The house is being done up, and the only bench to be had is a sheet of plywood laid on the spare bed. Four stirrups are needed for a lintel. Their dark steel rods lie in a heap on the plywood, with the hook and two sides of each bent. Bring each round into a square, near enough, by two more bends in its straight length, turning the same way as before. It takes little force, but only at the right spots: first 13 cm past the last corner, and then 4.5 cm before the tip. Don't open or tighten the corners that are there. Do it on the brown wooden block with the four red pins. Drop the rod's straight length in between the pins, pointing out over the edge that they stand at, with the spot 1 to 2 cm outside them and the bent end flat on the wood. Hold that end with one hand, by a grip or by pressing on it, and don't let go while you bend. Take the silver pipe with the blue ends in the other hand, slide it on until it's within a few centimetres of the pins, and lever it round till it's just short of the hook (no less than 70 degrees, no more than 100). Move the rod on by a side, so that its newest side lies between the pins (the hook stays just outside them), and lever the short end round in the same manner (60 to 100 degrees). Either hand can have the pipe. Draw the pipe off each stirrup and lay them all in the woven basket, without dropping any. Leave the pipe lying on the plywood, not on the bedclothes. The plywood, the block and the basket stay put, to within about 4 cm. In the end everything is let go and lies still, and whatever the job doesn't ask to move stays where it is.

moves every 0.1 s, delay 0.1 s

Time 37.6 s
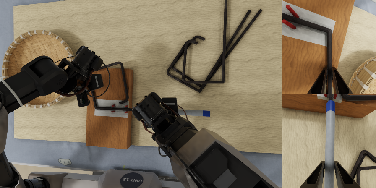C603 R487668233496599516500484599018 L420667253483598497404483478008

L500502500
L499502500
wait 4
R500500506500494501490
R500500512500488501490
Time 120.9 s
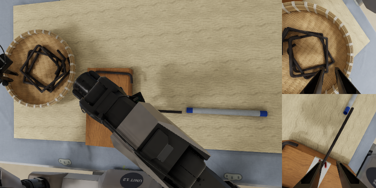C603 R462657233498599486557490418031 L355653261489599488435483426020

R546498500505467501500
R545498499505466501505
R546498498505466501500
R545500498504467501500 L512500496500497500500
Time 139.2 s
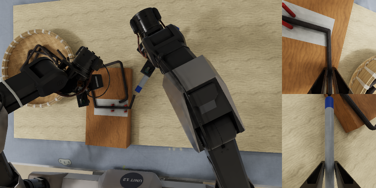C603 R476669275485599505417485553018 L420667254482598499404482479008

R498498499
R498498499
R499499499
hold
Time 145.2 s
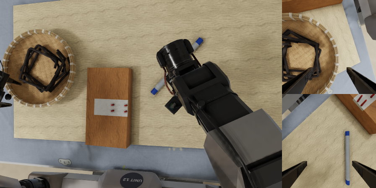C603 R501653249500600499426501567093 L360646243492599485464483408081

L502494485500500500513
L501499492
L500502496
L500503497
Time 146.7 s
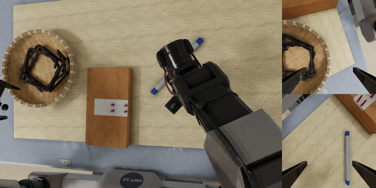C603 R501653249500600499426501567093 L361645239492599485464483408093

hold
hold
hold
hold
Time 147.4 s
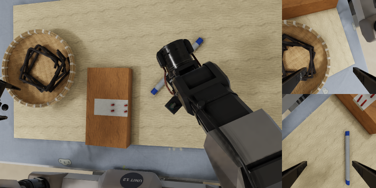C603 R501653249500600499426501567093 L361645239492599485464483408093

done
